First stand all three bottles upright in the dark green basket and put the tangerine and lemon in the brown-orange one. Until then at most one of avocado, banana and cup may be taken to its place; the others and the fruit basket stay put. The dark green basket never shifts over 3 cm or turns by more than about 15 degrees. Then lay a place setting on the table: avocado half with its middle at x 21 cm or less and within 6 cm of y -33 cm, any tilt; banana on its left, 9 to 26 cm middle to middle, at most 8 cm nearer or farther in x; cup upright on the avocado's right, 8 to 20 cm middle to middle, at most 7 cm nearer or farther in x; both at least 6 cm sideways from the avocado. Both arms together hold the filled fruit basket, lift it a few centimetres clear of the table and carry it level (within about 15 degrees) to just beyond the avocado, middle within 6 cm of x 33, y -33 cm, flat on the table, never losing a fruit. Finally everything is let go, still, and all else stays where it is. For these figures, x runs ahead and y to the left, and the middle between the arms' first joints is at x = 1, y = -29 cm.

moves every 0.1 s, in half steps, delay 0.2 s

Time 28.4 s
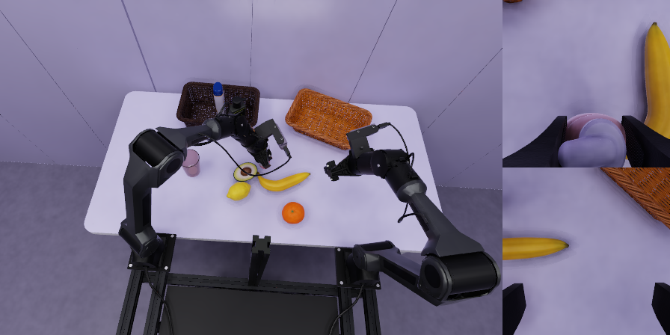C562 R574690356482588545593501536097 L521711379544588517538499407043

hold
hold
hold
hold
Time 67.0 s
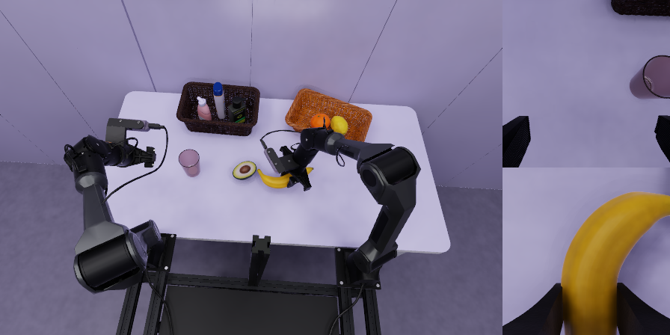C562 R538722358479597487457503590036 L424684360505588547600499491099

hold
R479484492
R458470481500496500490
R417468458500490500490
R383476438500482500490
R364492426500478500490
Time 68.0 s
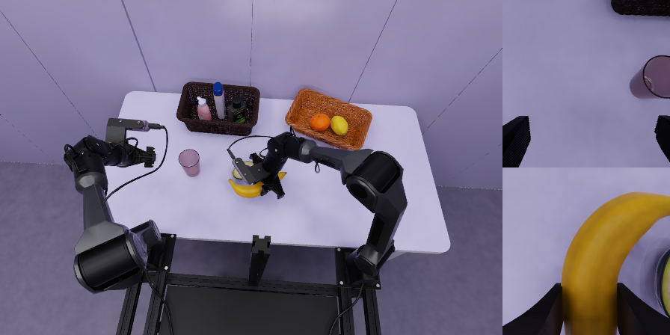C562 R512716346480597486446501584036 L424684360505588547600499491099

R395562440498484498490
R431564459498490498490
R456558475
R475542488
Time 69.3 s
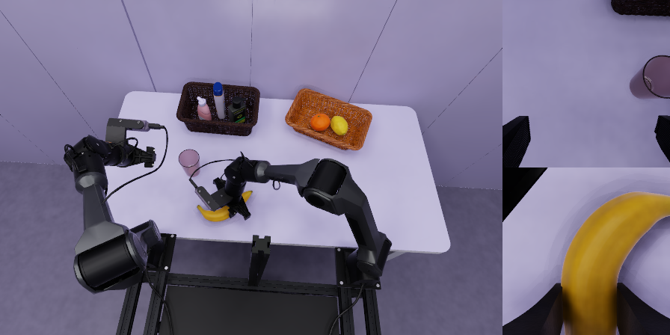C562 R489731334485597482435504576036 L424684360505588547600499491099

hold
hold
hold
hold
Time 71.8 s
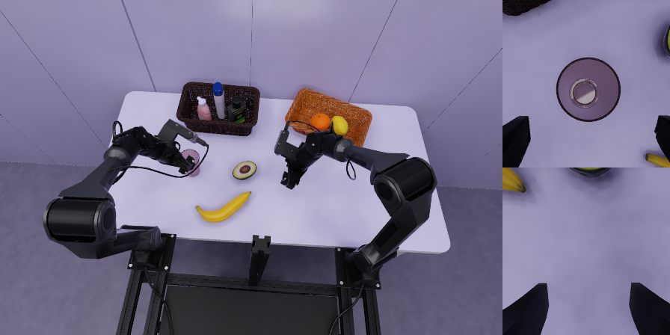C562 R539715361471596506539506592062 L452700367523592532583498445099

R643474584506590506500 L500500506
R645472584508590503500 L500500504
R645470588510590503500
R647468591510588501500
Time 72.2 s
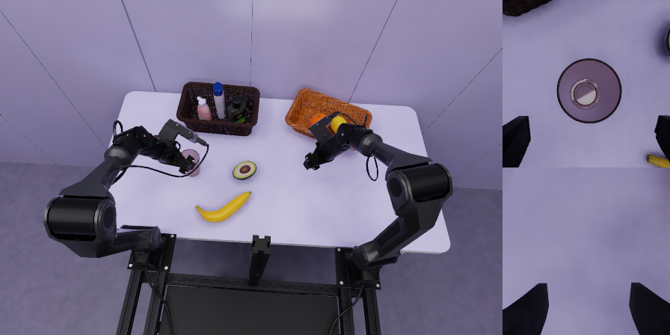C562 R562712374475595521580508559062 L452701368523592532583498445099

R649470589510588501500
R651474587508590499500
R646476581508586499500
R644478576508584497500
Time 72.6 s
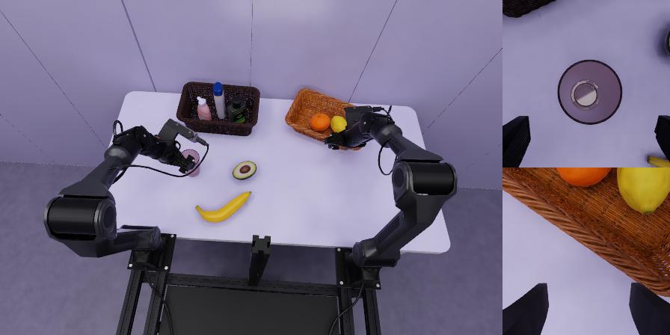C562 R584708388489593535599508511062 L452700368523592532583498445099

R619482557506568498500
R593484543504552496500
R558488524500528496500
R533492510500514496500
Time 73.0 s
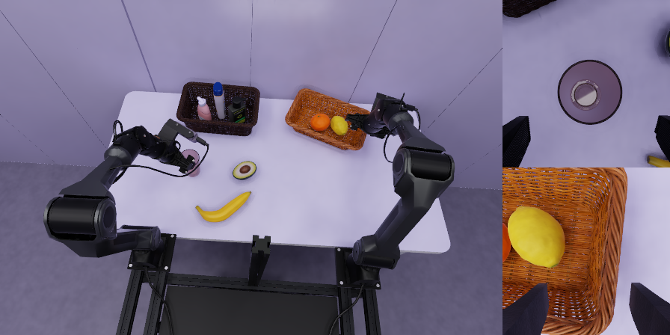C562 R605706400506592540594509466062 L452700368523592532583498445099

R518494503
R512494501
R512494501
R512492501
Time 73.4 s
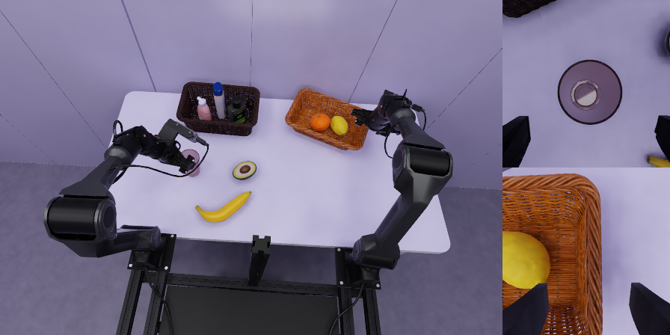C562 R608706402510592539590509458062 L452700368523592532583498445099

R510494501
R508496501
R504498500
hold
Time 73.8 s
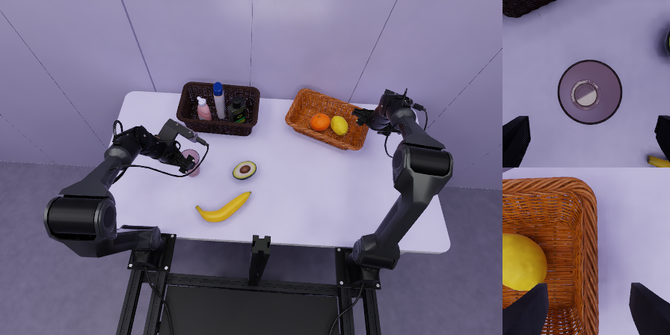C562 R610705403511592539590507458062 L452700368523592532583498445099

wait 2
L505520510
L509540519
L516566529
L520584531498500502500
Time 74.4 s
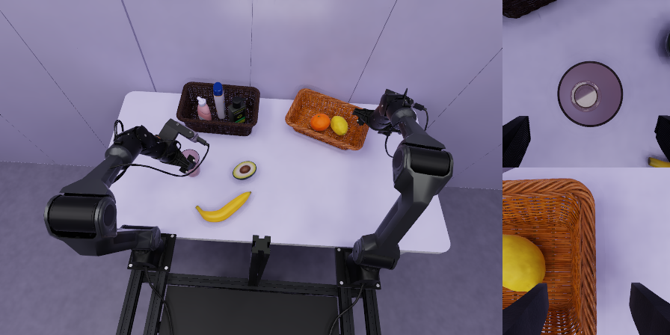C562 R610705403511591539590507458062 L452702369523592532583498444099

L518578527
L514564521
L507538510500500502484
L502520500500500500484
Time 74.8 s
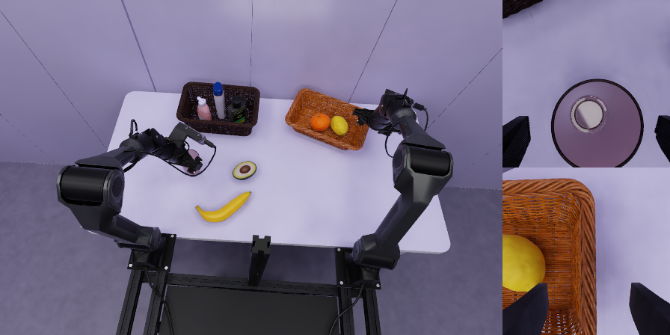C562 R610705403511591539590507458062 L456714374523592532583498444099

L500508494500500500491
L499506492
L497506492
L497506492
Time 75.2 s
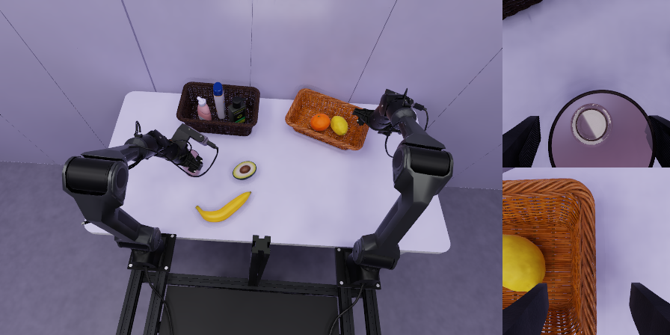C562 R610705403511591539590507458062 L457717376523592533583499444084

L498504494498500500460
L498502496498498500460
L500500498498498500460
L500500498500500500460
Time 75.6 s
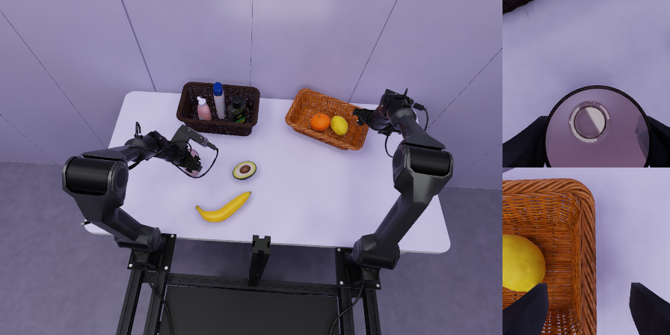C562 R610705403511591539590507458062 L456717375523592532583499444068

L500500498500500500460
L500500498500502500460
L500488498
L500476498
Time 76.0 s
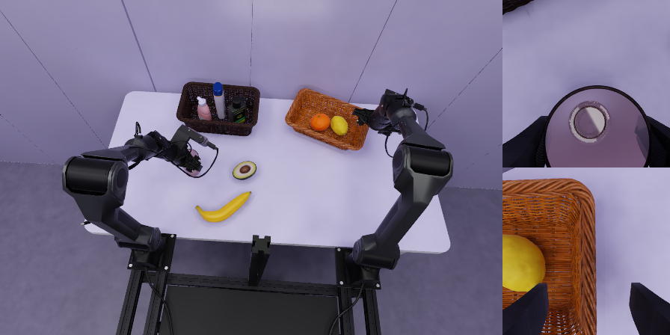C562 R610705403511591539590507458062 L456717375523592532583499445068

L500450500
L500424504
L500438506
L500462504
L500484504
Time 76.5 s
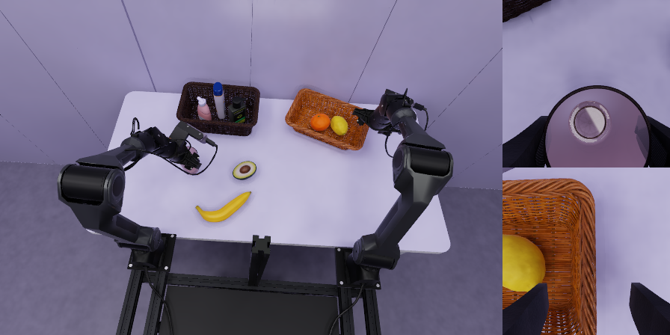C562 R610705403511591539590507458062 L456711375523592532583499444068

L500486506
L501486508
L501486508
L500490506
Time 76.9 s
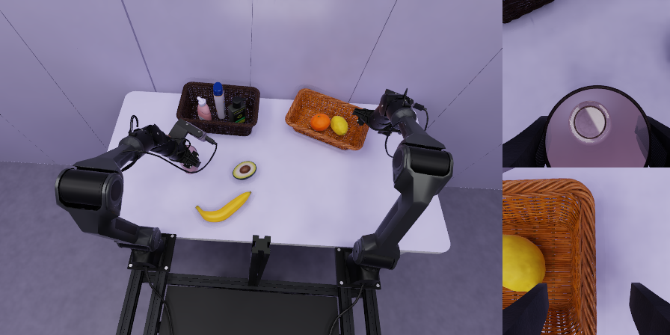C562 R610705403511591539590507458062 L456709374523592531583498444068

L500492504
hold
hold
hold
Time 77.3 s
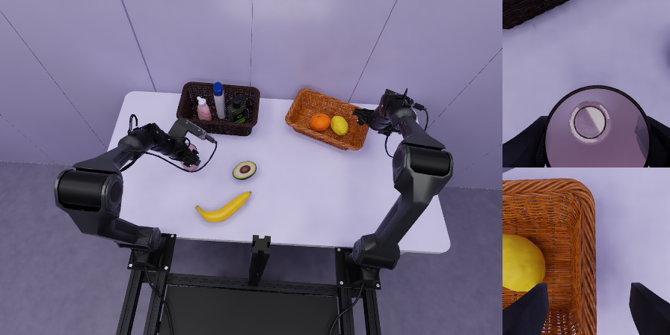C562 R610705403511591539590507458062 L456708375523592532583499444068

hold
L519480491
L539460483500504500490
L584450464500512500490
L616454447498522500490
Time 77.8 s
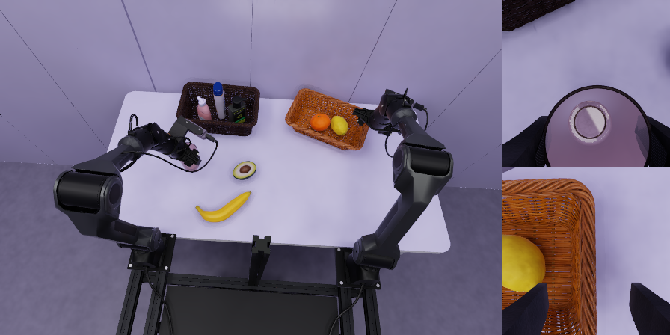C562 R610705403511591539590507458062 L458706375523592533583499444068

L638470436498530500490
L645484433498532500490
L647498431498536500490
L649510433498538502490
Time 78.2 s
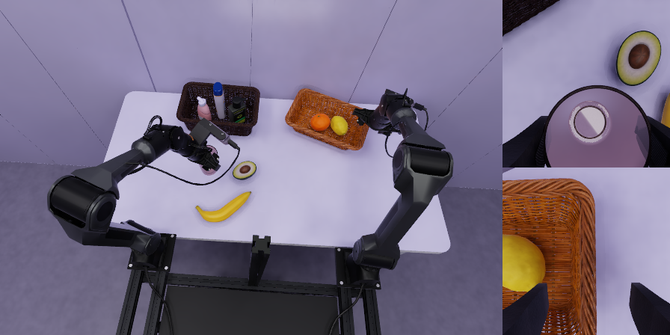C562 R610705403511591539590507458062 L477698366527592529574499433068

L649520433500538502490
L652522437500538500490
L654522436502538498490
L654524436502540498490
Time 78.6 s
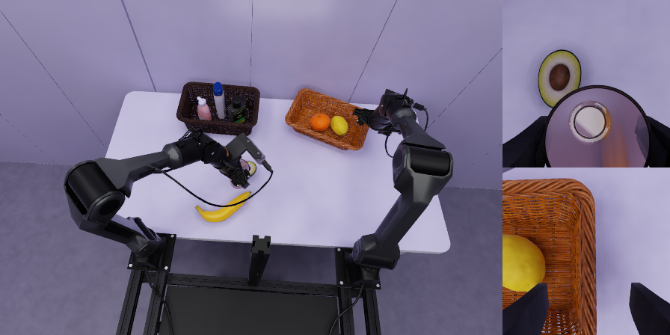C562 R610705403511591539590507458062 L502699354532593521557499418068

L654532436502540498490
L652538437502538498490
L642548439502534498490
L634556440500530498490
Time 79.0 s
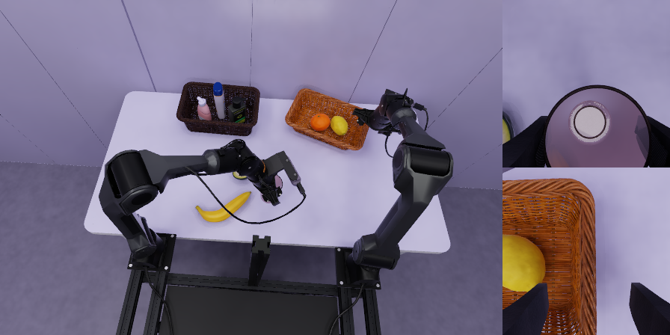C562 R610705403511591539590507458062 L527703343535593513537499407068

L601556452500522498490
L572554465500514498490
L543540479500506498490
L529530488
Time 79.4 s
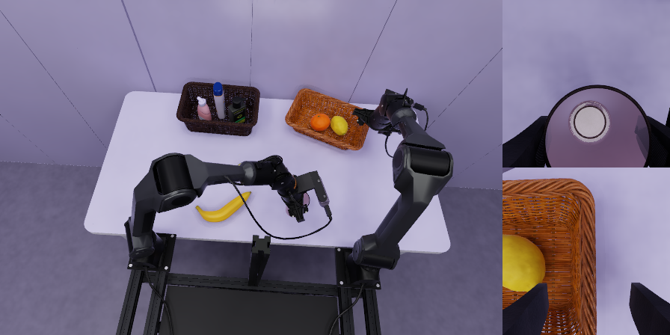C562 R610705403511591539590507458062 L546712335536593508522500402068

L520518493
L516510495
L512506495
L510504495
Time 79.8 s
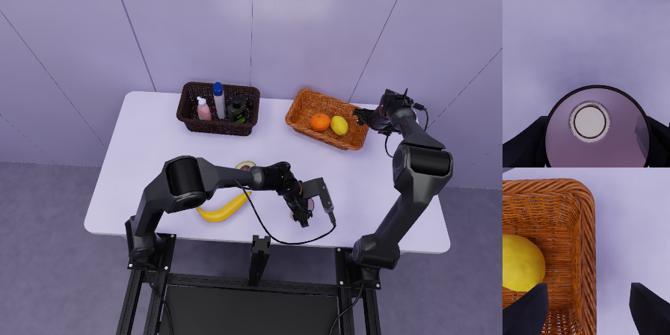C562 R610705403511591539590507458062 L549716333536593507520500402068

L510504493
L510504493
L508504495
L504504498
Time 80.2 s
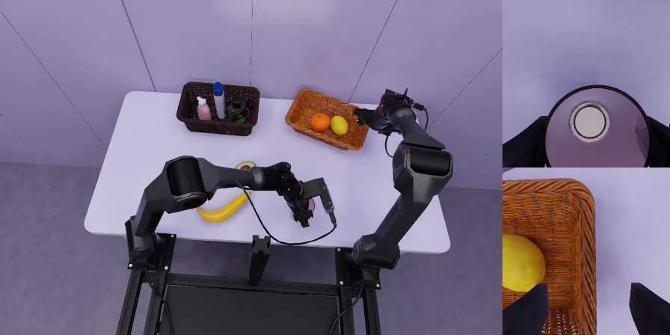C562 R610705403511591539590507458062 L550717333537593507520500402068

hold
hold
hold
hold
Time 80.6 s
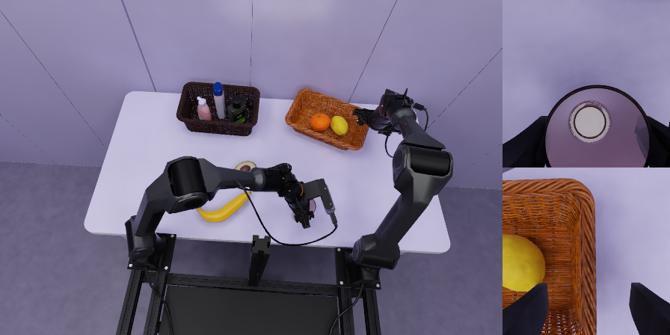C562 R610705403511591539590507458062 L551717333537592507520500402068

hold
L500500500500502500524
L500500500500502500524
L500500500500500500519
L498502500
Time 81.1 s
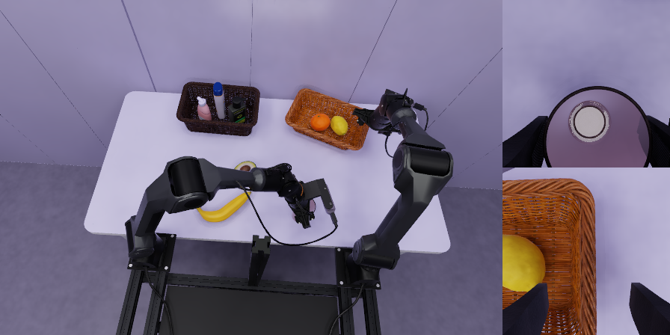C562 R610705403511591539590507458062 L551717333538592507520499402079

hold
hold
hold
L484480501
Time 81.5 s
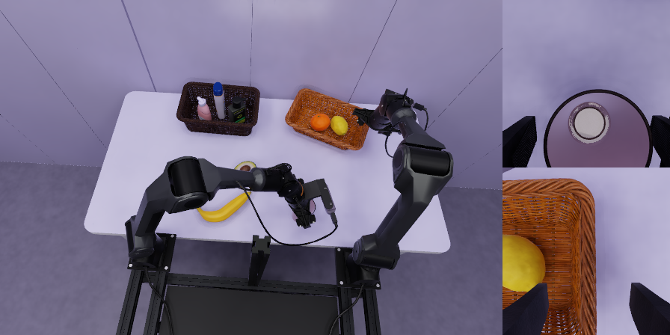C562 R610705403511591539590507458062 L551717333538592507520499402090

L470458502
L434444523499498508500
L405438543497496512500
L375460575495494520505
L362482590494494525505
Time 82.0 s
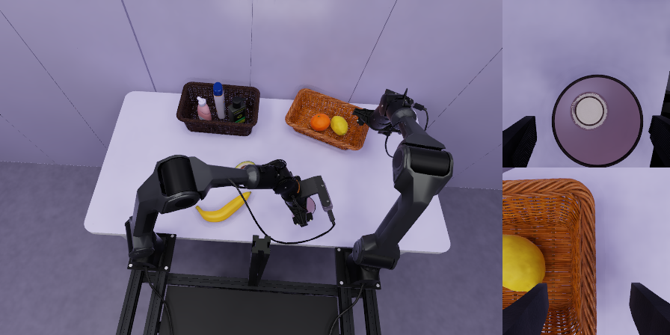C562 R610705403511591539590507458062 L546711334537593507521499402090

L357506599492492527505
L359518601492492527500
L365526598490494527500
L373528594490494527500
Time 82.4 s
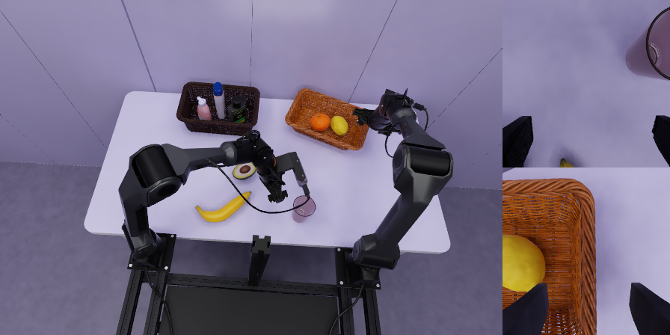C562 R610705403511591539590507458062 L525708350525597506526499403096

L395526574492496523500
L416524560493498519500
L448514534497500512500
L473506514497502508500
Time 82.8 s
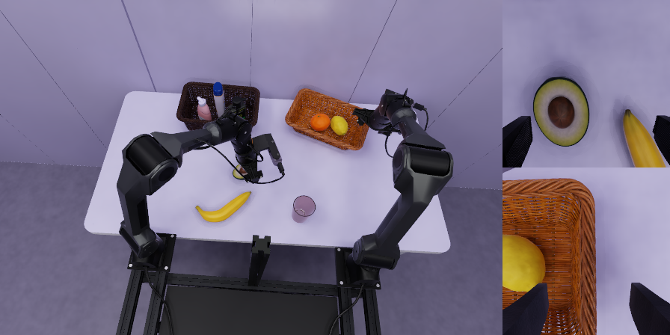C562 R610705403511591539590507458062 L506712365514599503531499405096

L486502503498504504500
L490502501
L490502501
L492502499
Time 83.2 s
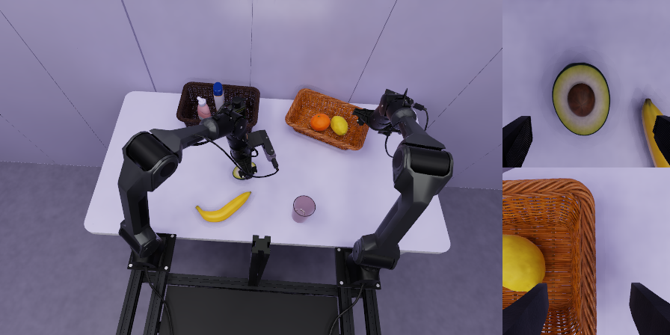C562 R610705403511591539590507458062 L502713368511599502531499405096

L492502499
L494502498
L496502500
hold
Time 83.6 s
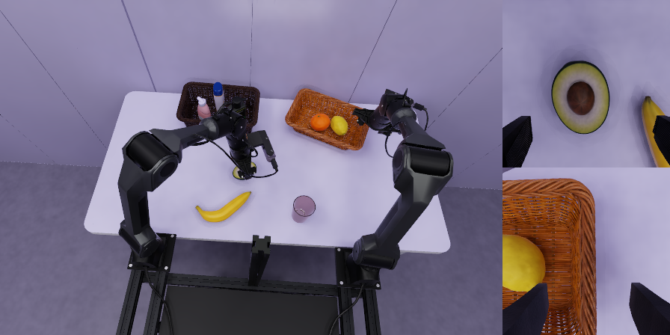C562 R610705403511591539590507458062 L502713368511599502530499405096

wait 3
L498520506500498502500
L497540512
L501570516500496502500
L505590520
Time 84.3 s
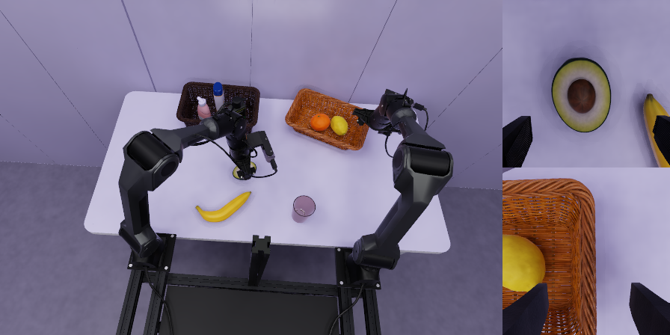C562 R610705403511591539590507458062 L501715368509600501530498405096

L507582514
L509564509
L508536505502498496483
L508518503502498496483
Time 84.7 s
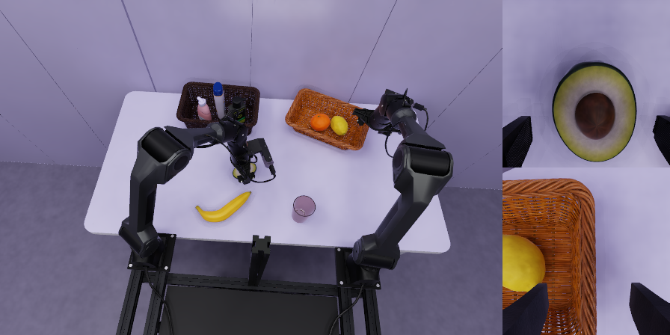C562 R610705403511591539590507458062 L501728370507600500531498405096

L506506502500498496460
L506502500500496496460
L506502500500496498460
L506502500500496498460
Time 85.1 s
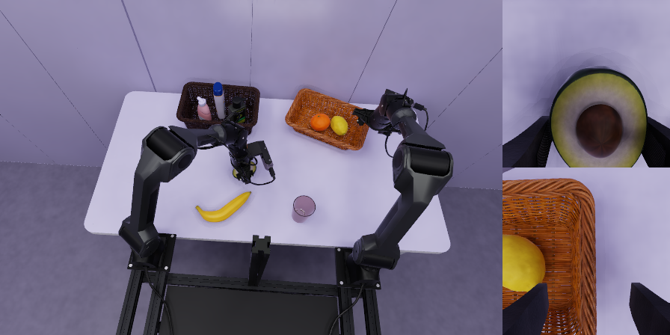C562 R610705403511591539590507458062 L501731371507600501530498405063

L506502500500498498460
L506502500500498498460
L504490502
L504478502
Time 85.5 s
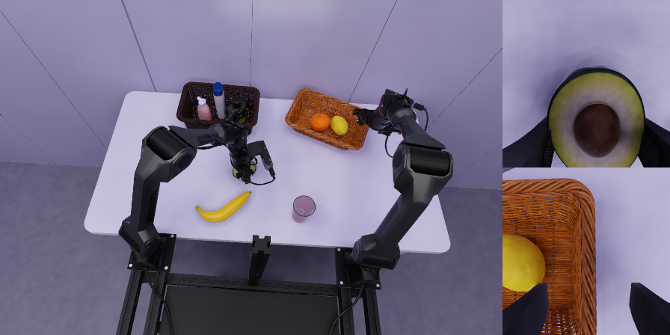C562 R610705403511591539590507458062 L501731371507600500530498405059

L502450502
L504424502
L502434502
L500458502
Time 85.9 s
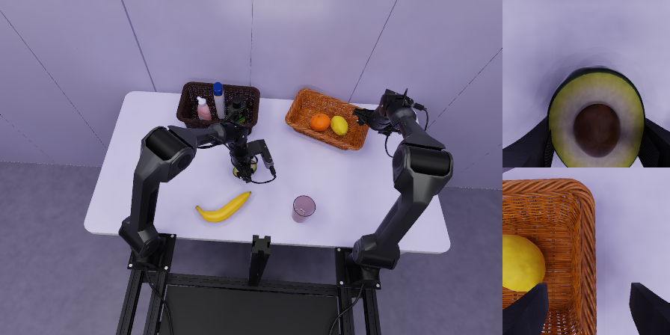C562 R610705403511591539590507458062 L502729371508600500532498405059

L496480500
L496486500
L496486500
L498488500
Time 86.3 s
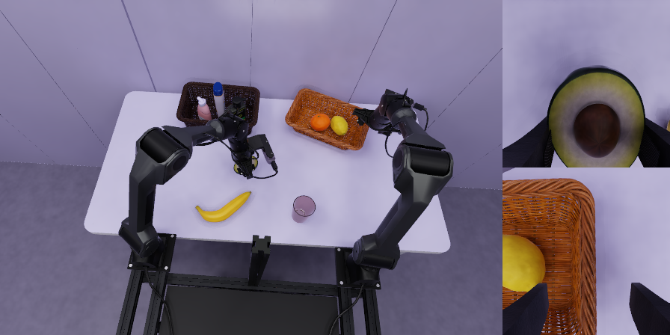C562 R610705403511591539590507458062 L502723371509600500532497405059

L500492502
L500496502
hold
hold
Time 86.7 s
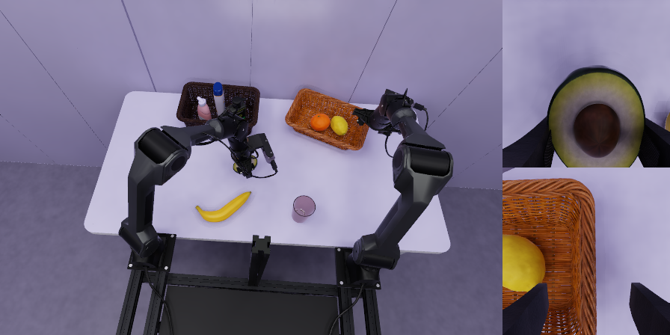C562 R610705403511591539590507458062 L502722371508600501532498405059

hold
L514494475502506500490
L528488450502510500490
L552486410500518498490
L566488383500524498490
L572498366500526500490
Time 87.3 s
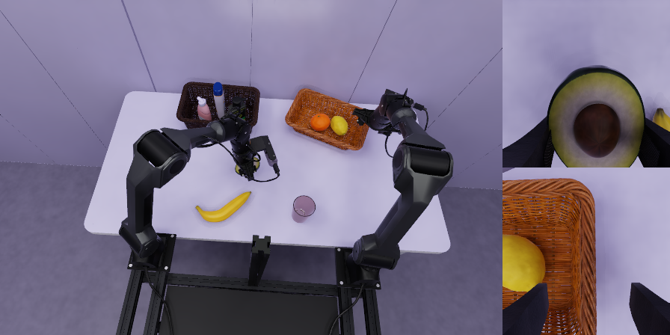C562 R610705403511591539590507458062 L505720367509600501528499404059

L576508362500526498490
L568534383502522498490
L557556402502518498490
L536564439502510500490
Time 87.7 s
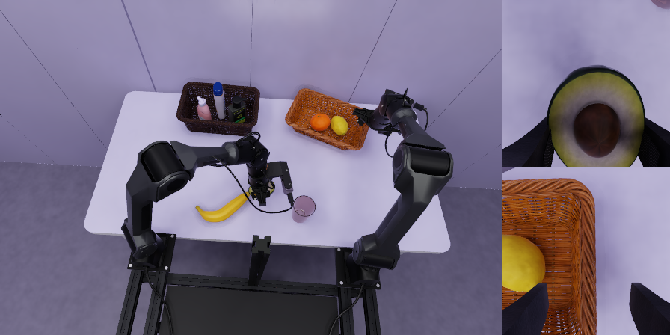C562 R610705403511591539590507458062 L517719345509600500512499401059

L519564464
L507550485
L503540492
L500528496
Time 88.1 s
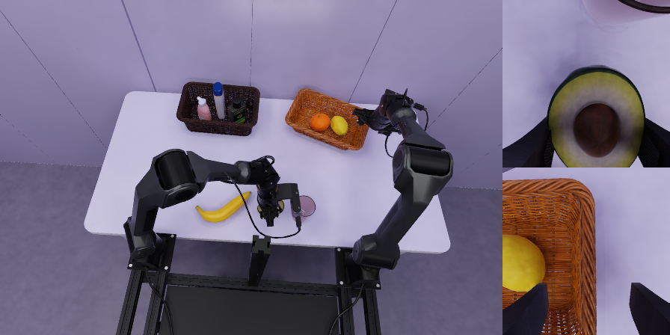C562 R610705403511591539590507458062 L523726334509600500506499400059

L498522496
L498516496
L498516496
L498516496
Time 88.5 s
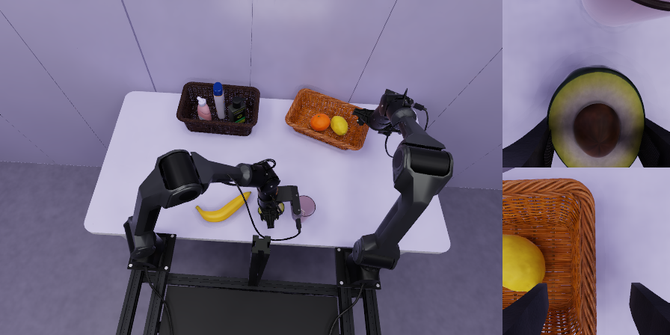C562 R610705403511591539590507458062 L523729334509600500506500400059

L498516496
L498512496
L498506498
hold
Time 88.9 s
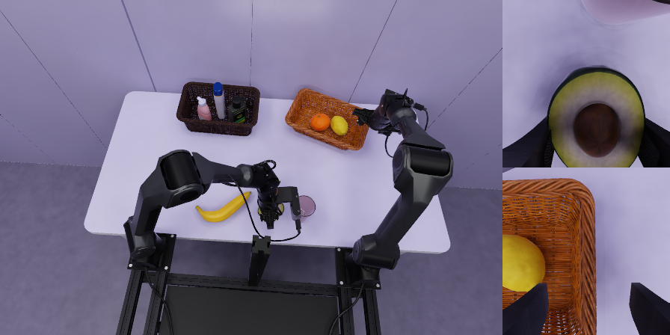C562 R610705403511591539590507458062 L523730334509600500506500400059

hold
hold
L500500500498500500529
L500500500498500500529
L500500500500500500522
